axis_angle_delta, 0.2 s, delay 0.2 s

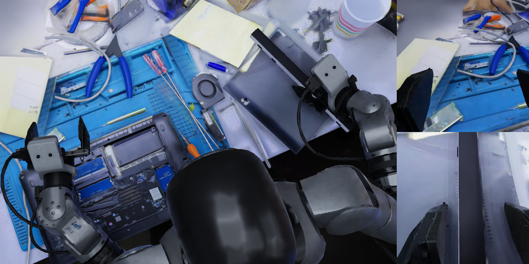R 211 -259 27, 69 27 -67, 36 -93 -1, 52. L 296 217 96, 92 -24 -32, -25 -97 1, 80. Camera 51 39 1032, 14 -6 -99, -38 -92 0

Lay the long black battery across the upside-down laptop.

right position: 0.1 0.3 -0.4; rotation: 0.13 -0.83 0.54 0.4; gripper: 0.4
